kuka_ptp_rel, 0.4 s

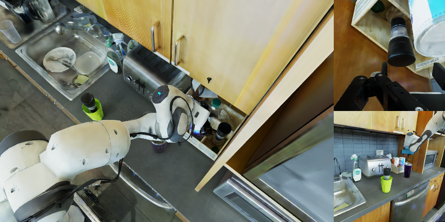R joints -18 15 1 -112 -50 156 71, 695 -230 328, 46 -46 -76, 72 69 2, 68. Camera 276 -331 1181, 35 30 -89, 66 -75 1

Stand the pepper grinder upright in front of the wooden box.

PTP_REL {A1 -0.14, A2 0.54, A3 0.00, A4 0.52, A5 0.27, A6 -0.25, A7 -0.02}
GRIP(67.7)
